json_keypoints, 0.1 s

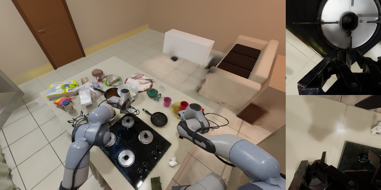R 391 -344 207, 0 0 -100, -87 50 0, 88. L 706 98 45, -1 -1 -100, 1 100 -1, 35. Camera -42 -4 1139, 68 -4 -73, -6 -100 0
{"right": {"points": [391.1, -344.0, 326.6, 438.1, -371.1, 206.7, 344.7, -317.1, 206.4]}, "left": {"points": [707.4, 98.8, 164.9, 706.5, 125.7, 44.8, 705.8, 70.7, 45.1]}}

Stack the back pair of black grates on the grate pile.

{"right": {"points": [391.2, -343.9, 326.6, 438.0, -371.0, 206.8, 344.9, -317.1, 206.5]}, "left": {"points": [705.3, 99.0, 164.6, 705.1, 109.0, 44.6, 704.7, 89.1, 44.6]}}
